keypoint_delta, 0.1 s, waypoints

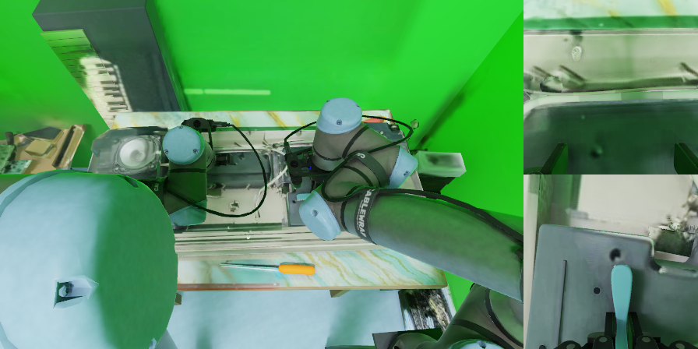R 148 683 353, 0 100 0, -19 0 98, 14. L -157 698 467, -1 88 47, 100 0 2, 88. Camera 745, 0 85 52, 100 0 0

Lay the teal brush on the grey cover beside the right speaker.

R500501499499499509502499491 L500500500500500500500500500
